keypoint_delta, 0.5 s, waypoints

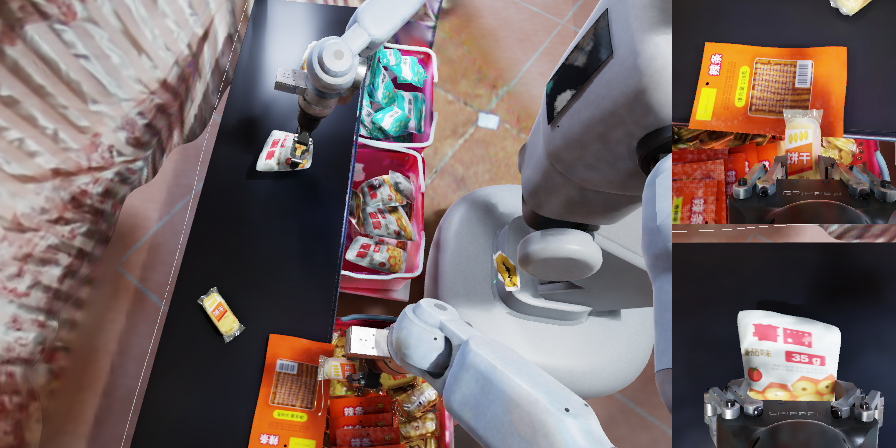R -96 952 655, -30 95 0, 12 3 99, 89. L 23 947 169, -35 94 2, 6 0 100, 31. Camera 1002, 0 90 45, 100 0 0

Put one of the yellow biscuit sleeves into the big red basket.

R445502487499500509502499499 L530527436502500494501500507
